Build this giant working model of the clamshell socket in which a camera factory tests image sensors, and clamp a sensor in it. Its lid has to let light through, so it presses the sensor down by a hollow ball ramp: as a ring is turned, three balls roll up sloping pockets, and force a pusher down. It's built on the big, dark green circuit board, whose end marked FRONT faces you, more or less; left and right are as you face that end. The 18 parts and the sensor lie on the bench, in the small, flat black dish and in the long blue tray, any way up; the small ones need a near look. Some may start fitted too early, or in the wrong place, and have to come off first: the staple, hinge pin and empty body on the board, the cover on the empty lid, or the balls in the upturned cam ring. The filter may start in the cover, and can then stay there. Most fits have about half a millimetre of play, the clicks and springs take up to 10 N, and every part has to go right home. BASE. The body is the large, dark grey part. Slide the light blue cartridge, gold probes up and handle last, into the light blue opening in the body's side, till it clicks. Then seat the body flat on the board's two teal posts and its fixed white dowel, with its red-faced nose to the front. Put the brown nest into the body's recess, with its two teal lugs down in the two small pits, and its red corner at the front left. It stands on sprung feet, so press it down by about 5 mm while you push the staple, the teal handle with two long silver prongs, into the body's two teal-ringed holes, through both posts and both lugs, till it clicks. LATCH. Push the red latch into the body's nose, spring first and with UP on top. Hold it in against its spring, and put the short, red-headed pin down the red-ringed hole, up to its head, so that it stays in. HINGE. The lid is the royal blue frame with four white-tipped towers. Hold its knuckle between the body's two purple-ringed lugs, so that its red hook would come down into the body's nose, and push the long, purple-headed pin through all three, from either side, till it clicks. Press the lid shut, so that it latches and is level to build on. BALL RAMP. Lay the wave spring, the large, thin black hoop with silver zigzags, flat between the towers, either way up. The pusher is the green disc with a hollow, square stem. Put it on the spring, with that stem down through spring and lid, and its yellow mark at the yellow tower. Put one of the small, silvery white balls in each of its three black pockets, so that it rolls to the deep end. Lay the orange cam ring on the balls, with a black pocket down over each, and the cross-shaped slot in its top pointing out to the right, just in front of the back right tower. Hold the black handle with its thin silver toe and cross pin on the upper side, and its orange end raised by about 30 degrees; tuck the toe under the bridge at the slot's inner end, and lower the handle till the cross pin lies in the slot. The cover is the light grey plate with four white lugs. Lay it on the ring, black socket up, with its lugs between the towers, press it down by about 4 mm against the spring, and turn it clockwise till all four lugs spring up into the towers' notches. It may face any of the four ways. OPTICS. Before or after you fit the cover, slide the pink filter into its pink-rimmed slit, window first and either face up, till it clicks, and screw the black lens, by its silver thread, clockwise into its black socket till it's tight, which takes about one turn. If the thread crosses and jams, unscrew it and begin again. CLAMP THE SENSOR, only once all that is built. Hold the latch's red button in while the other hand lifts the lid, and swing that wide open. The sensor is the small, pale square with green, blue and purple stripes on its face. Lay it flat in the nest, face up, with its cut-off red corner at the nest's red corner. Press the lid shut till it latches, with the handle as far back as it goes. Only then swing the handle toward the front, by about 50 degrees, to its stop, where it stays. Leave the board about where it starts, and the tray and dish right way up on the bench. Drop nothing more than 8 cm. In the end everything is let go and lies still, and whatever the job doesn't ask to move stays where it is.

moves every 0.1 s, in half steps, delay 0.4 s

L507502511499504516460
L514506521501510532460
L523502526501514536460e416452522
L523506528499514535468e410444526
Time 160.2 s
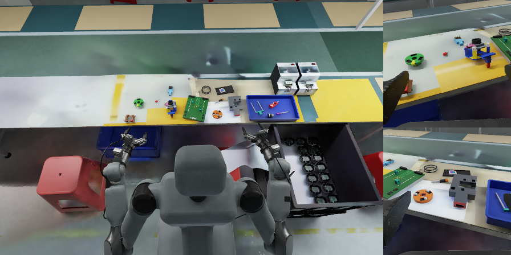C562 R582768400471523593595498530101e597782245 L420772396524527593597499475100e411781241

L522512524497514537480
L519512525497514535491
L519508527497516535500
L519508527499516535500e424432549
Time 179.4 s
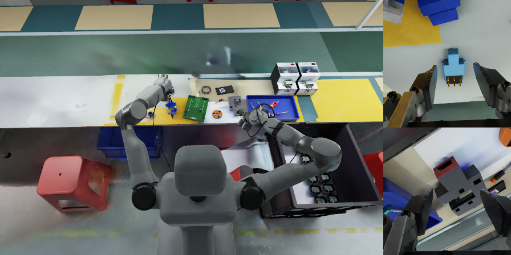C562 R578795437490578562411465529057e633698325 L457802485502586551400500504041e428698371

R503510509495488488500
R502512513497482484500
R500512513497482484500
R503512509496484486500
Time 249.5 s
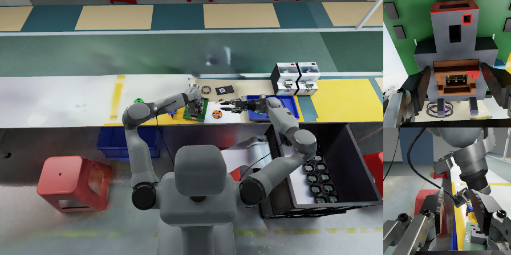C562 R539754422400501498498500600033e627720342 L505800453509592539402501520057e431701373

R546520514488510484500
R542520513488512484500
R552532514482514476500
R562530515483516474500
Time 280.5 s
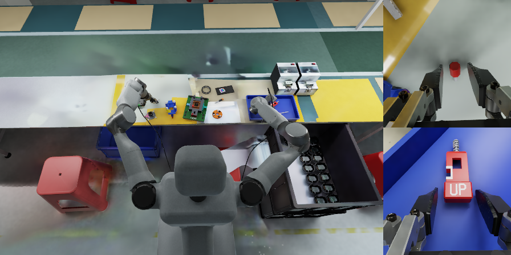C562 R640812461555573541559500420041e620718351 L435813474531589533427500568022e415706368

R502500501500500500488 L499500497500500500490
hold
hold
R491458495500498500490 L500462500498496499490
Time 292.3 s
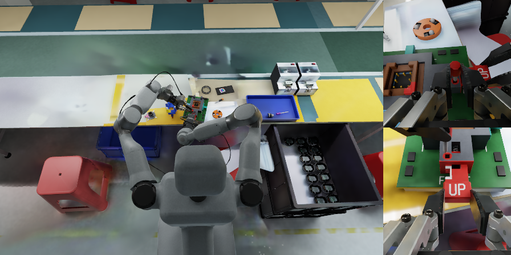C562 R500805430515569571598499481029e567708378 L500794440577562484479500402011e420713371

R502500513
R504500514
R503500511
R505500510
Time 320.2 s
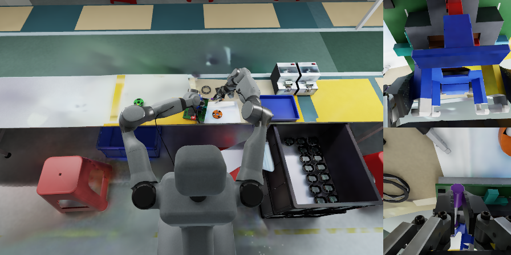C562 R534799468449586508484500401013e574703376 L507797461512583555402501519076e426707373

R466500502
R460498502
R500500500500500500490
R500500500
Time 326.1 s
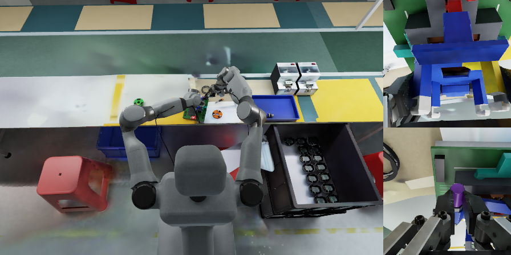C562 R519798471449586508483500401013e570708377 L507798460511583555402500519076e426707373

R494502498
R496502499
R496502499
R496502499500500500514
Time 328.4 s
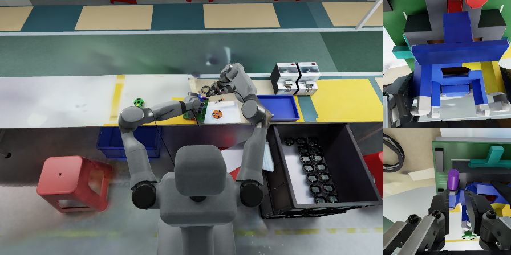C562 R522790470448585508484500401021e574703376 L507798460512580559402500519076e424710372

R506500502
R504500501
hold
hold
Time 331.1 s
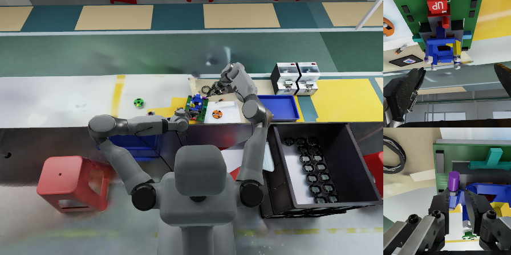C562 R523790470448585508484500401021e575703376 L496778435517564575402502521083e400700358

L501540530
L498526508
L502518501
L501524498
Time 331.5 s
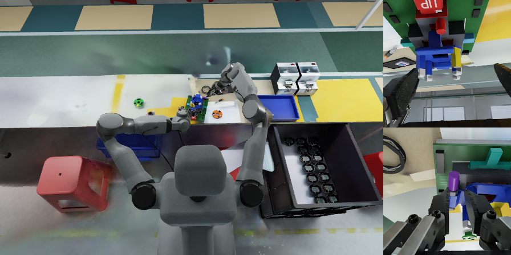C562 R523790470448585508484500401021e575703376 L497786444517561577402501520083e403705362

L499526496
L500526494e509502505
L497528489e509500505
L496528486
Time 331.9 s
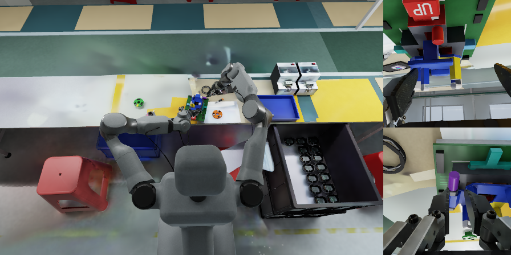C562 R523790470448585508484500401021e575703376 L497791447516560578402501520083e405708364

L497524489
L497522489
L497508495
L499496502
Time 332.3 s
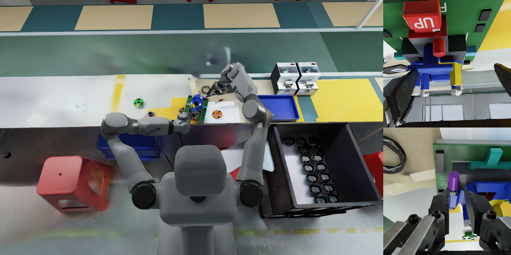C562 R523790470448585508484500401021e575703376 L497794446517559579402502519083e406709364

L499482502
L501468503
L503472503
L501488503
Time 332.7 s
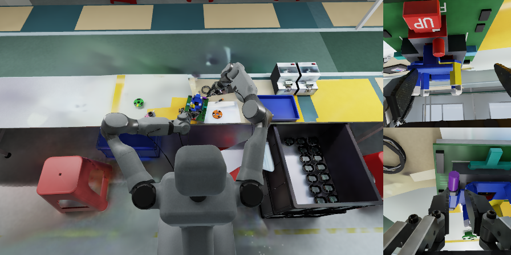C562 R523790470448585508484500401021e575703376 L497794446517560579402501520083e406709364

hold
hold
R501494509501516498540
R503486518501532496540
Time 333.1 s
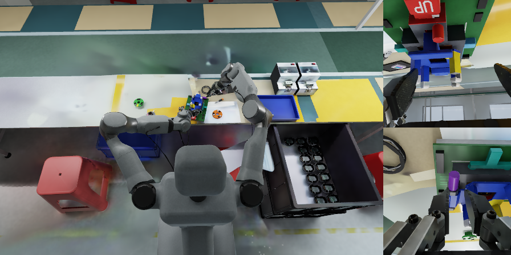C562 R523790470448585508484500401021e575703375 L497790447516561578402501520083e406706363

R498482520501534498540
R493486523500532500536
R495494530500534500524
R499498537502534501512
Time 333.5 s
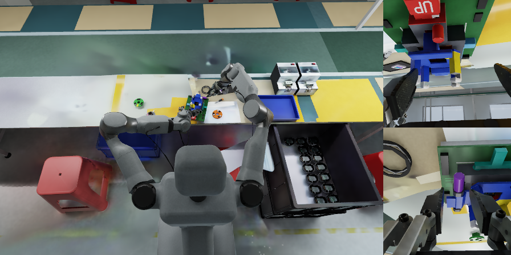C562 R524789472451586513474500403042e576701375 L497790447516561578402501520083e406706363

R498504539503534503500
R496512541503534503500
R497524537503534505500
R496528539505534506500
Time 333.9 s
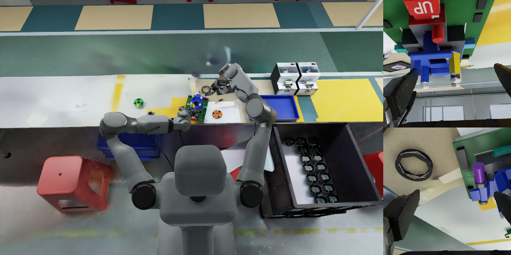C562 R525787479457587527450502414086e577697373 L497790447516561578402501520083e406706363

R497536530505532506500
R493538523504528508500e489518507
R492532512502520507500e486510506
R501530509502514501500
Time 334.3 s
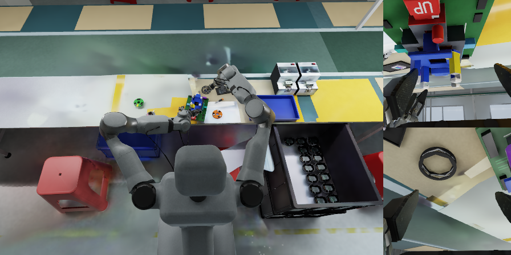C562 R527790489466584542426504433087e577701374 L497790447516561578402501520083e406706363

R500526506501512503500
R493524502501510504500
R493518502501508503500
R495516503501508503500
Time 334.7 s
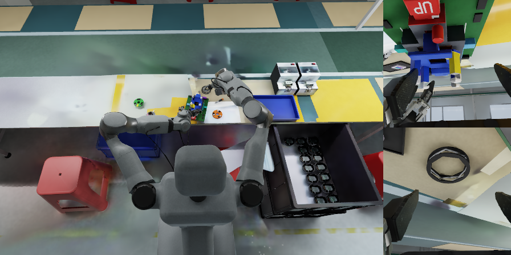C562 R527795493470582549416502445087e576704375 L497790447516561578402501520083e406706363

R494516505501508504500
R495516503501506504500
R497514503501506503500e491500501
R496508501e491496501
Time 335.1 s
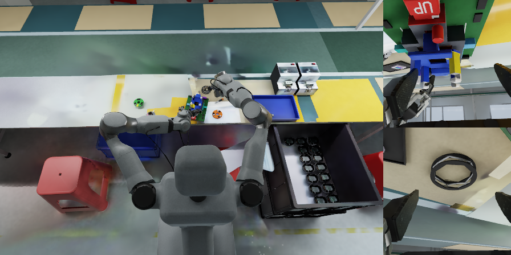C562 R527800494473581552412502452087e576706376 L497790447516561578402501520083e406706363

hold
hold
R497498501
hold
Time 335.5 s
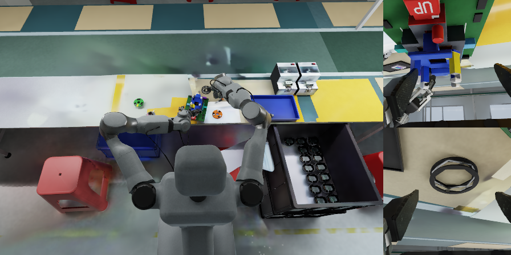C562 R527803495474580554410500456087e576708376 L497790447516561578402501520083e406706363

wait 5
R496516513
R493528523
R496532520
R501526517
R502520515
R501520511
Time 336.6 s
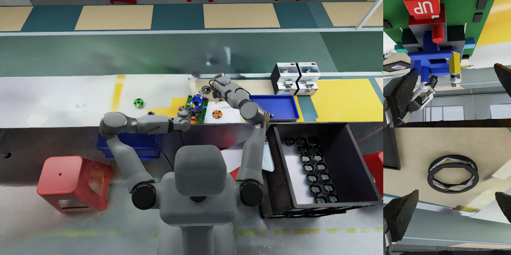C562 R525804496473580554410500456087e573709377 L497790447516561578402501520083e406706363

R501518509
R501516509
R500514508
R500514508
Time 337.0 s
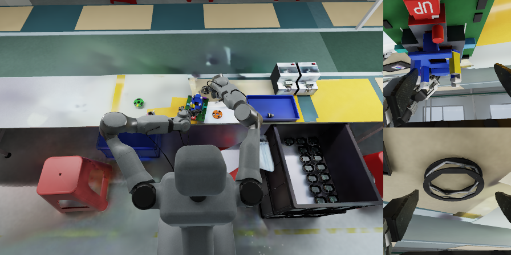C562 R524809500474580554410500456087e568715378 L497790447516561578402501520083e406706363

R502514507
R503510503
R504506501
hold
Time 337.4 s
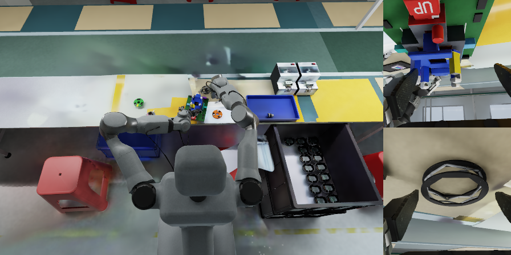C562 R523811501474580554410500456087e565719379 L497790447516561578402501520083e406706363

R503502499
R503504499
R503504499
hold
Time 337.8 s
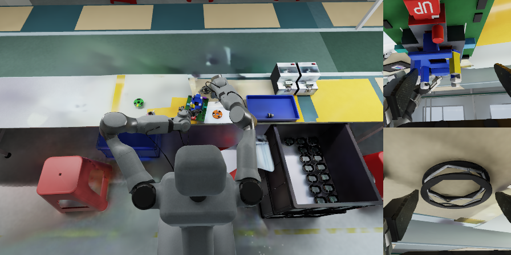C562 R523812502474580554410500456087e563721379 L497790447516561578402501520083e406706363

hold
hold
R501500498502500501470
R500500500502500501470
R500498500499500502479
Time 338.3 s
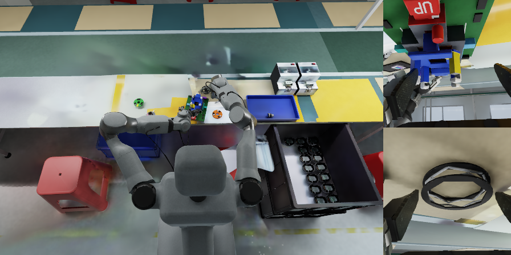C562 R523813502474580554410500456087e563721379 L497790447516561578402501520083e406706363

R500498500500500500488
R499500502502500501488
R498500499502500501488
hold
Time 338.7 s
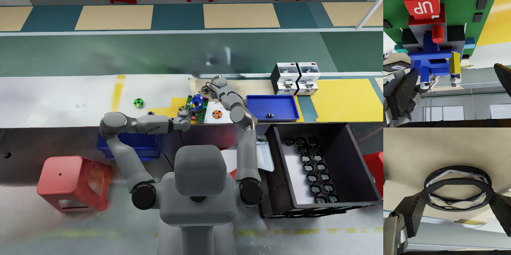C562 R523813502474580554410500456069e564721379 L497790447516561578402501520083e406706363

hold
R498468499500498500490 L480488492
R499438497498496499490 L459476485
R499422502 L453470483
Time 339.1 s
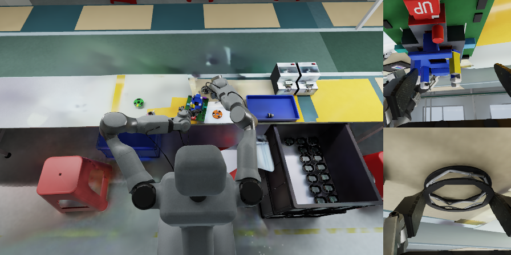C562 R523813502474580555410501456069e564720379 L497790447516561578402501520083e405706363

R497428491501488498490 L453470481
R489436476499476497490 L452468481
R493442475497478495490 L455470482
R491448468497478495490 L455468482
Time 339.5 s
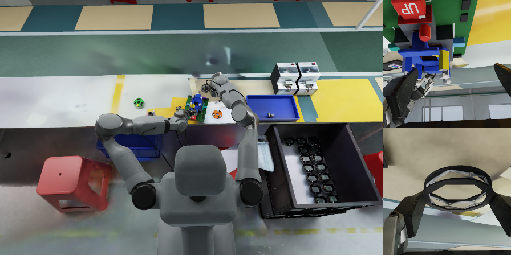C562 R523805502473580554411500455069e565716379 L491787445516561578402501519083e401704359

R480452456499474497490 L448466479
R486462464499478497490 L455470484
R482470457499478497490 L482486492
R477472445499474497490 L499496496
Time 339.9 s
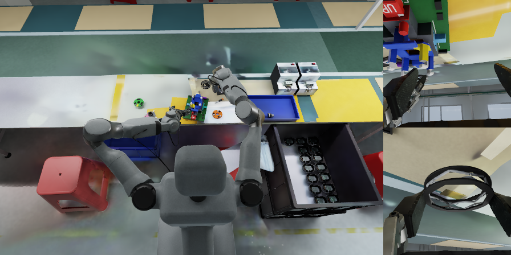C562 R521792497467581548418501442069e568705377 L481781441516561578402501520083e392701351

R480478452498478499490
R480482452500478500490
R475488440500472500490e510460482
R480490450498478499490e507468485
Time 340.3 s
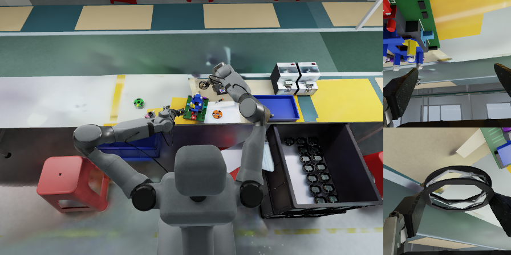C562 R516784488460582540430501429069e571697375 L474777439516561578402501519083e385700344

R483496448500478500490
R475498440501472503490
R481500454499480502490
R484504464500480500490
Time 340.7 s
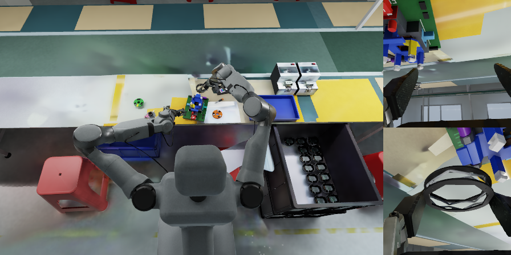C562 R511780477453582531445500417069e574689371 L474777438516561578402501520083e385700344

R485506462502476501490
R488508465501480503490
R496506480499490502490
R497508484501488503490
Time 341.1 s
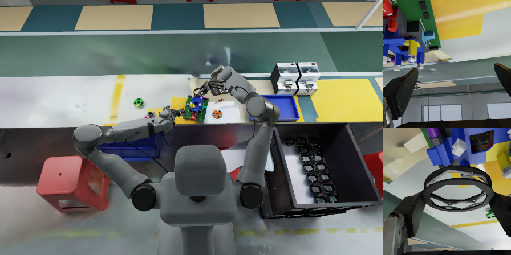C562 R507779468447582524458500409069e576686370 L475777438516561578402501520083e385700344

R493510483503482503490e513516504
R497514482501484503490e513520504
R492508487501488504490
R494504492501492503490
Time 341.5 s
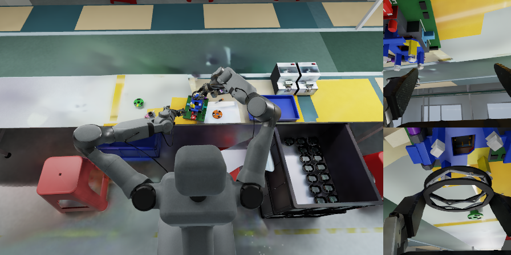C562 R504780462443580517472501404069e578686369 L475777438516561578402501520083e385700344

R499508497
R500514500
R500518500
R500514500
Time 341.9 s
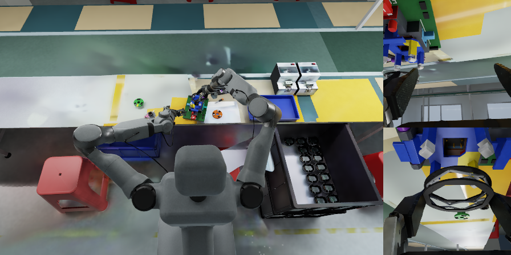C562 R503782459440579513480501402069e579689370 L475777438516561578402501520083e385700344

R500506500
hold
Re508508500
Re508508500
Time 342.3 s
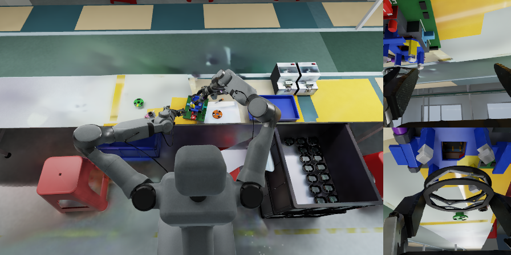C562 R503784459440579512481501402069e579690370 L475777438516561578402501520083e385700344

hold
hold
hold
hold
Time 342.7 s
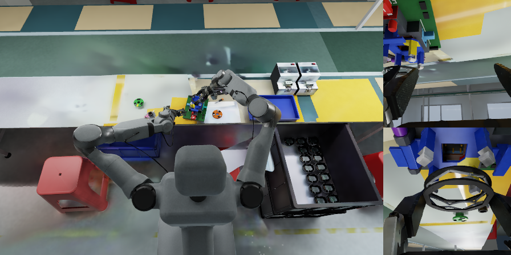C562 R503784459440579512481501402069e579690371 L475777438516561578402501520083e385700344

R501506503
R501512504501502498490
R501512504
R500506500
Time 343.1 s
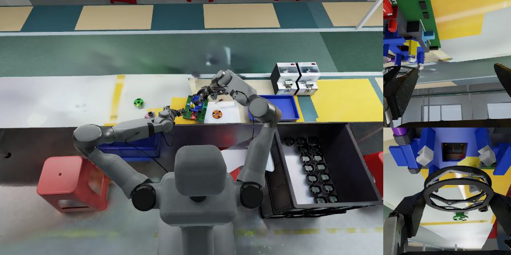C562 R503784459440579512481501402069e580691371 L475777438516561578402501520083e385700344

hold
hold
hold
R501502498
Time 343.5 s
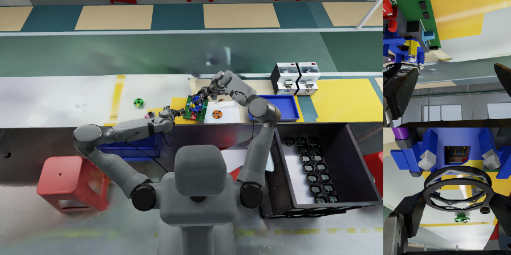C562 R503786459441579513480502402069e579691371 L475777438516561578402501520083e385700344

R501504498
R503506499
R502506501
R502506501
R502506501
R502508501
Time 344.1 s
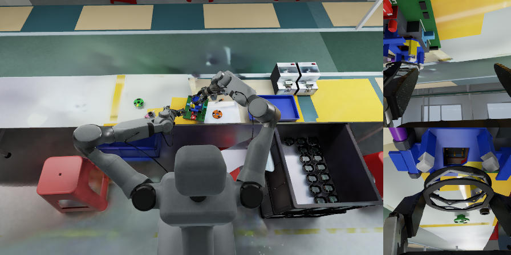C562 R503787459441580513481502402069e579692371 L475777438516561578402501520083e385700344

R502508501
R502512501e508516502
R502514501e510518503
R498508499
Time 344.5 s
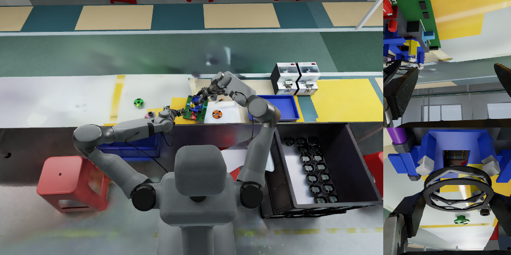C562 R503788459441580513481502402069e580692371 L475777438516561578402501520083e385700344

R498508499
R500512500
R500510500
R500510500
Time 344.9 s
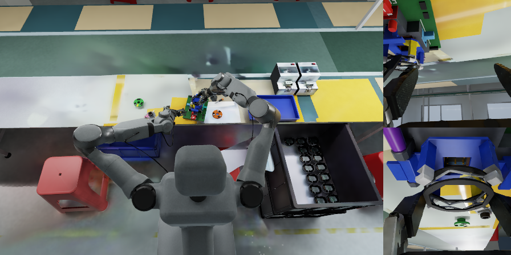C562 R503790459441580513481502402069e581695372 L475777438516561578402501520083e385700344

R500514500
R500512500
R500510500
R500512500
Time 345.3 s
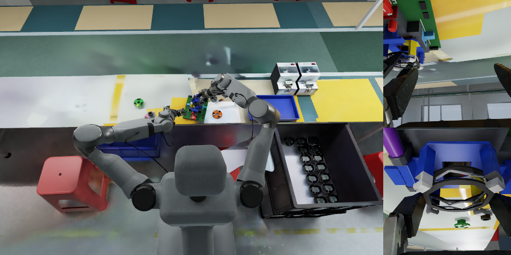C562 R503792459441580513480502402069e581696372 L475777438516561578402501520083e385700344

R498510499
R498506499
Re506510502
Re506508500
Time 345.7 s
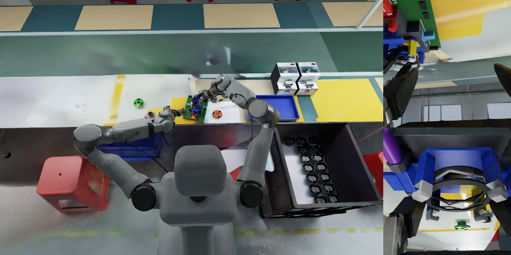C562 R503794459441579513480502402069e581697372 L475777438516561578402501520083e385700344

hold
hold
hold
R501500498500500500514
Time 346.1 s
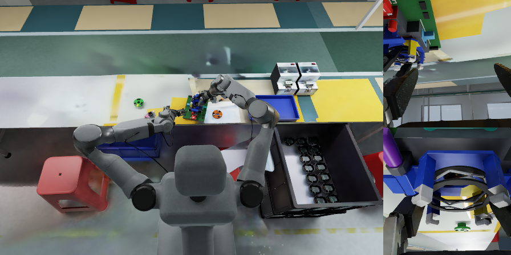C562 R503795460441580513481502402069e581698373 L475777438516561578402501520083e385700344

R501500498500500500508
R501500498500500500505
hold
hold
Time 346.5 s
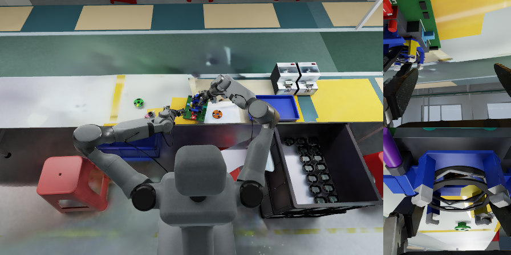C562 R503795459441579513480502402070e581698373 L474777438516561578402501520083e385700344

hold
R511486499 L473508513494492498500
R520472498 L445516523487484496500
R526464498 L429514532485480493500
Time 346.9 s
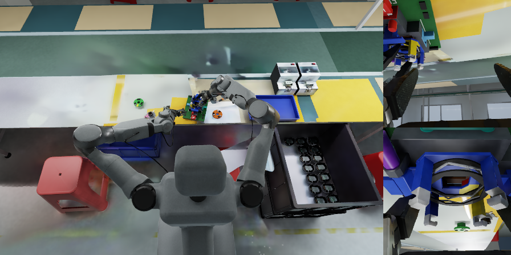C562 R503795459441580513480502402077e582698372 L474777438516561578402501520083e385700343

R526464496 L431510533485480493500
R527468494 L431512533485480495500
R525468495 L435510534487482496500
R516482497 L433510533487480496500
R505494497 L431512533487478496500
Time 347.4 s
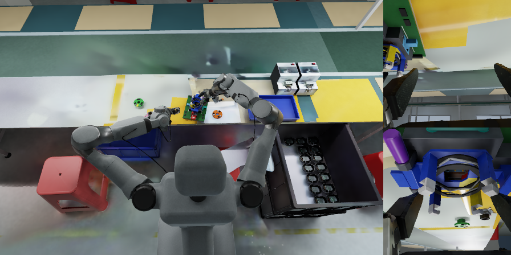C562 R507790459441579513480502402077e584695371 L464781442510568573401505509083e384701342

L434512532489480496500
L437514528486480498500
L434516530486478498500e515492517
L437514533488478498500
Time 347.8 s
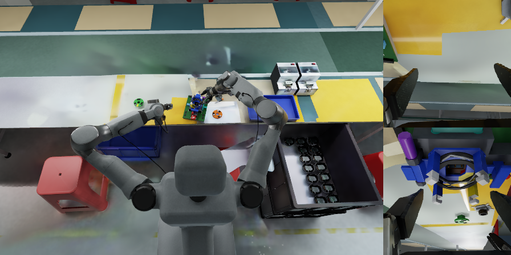C562 R510785458441579513480502402077e587692368 L451784447503576565400508495083e383701341

L432516529487478500500
L432516531487478500500
L433518527487478500500
L433518527487478500500
